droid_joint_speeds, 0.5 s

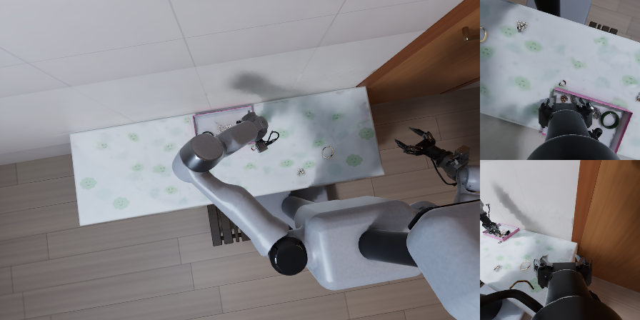R joints -120 58 82 114 31 -20 -51, 288 -438 231, 71 33 -62, 40 -92 -3, 88. L joints 143 54 -68 -99 10 -8 40, 396 206 66, 0 0 -100, -30 95 0, 42. Camera 212 297 1284, 8 -2 -100, -17 -99 0

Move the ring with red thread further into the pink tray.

[0.00, 0.00, 0.00, 0.00, 0.00, 0.00, 0.00, 0.00, 0.00, 0.00, 0.02, -0.08, 0.07, 0.04, -0.01, 0.51]
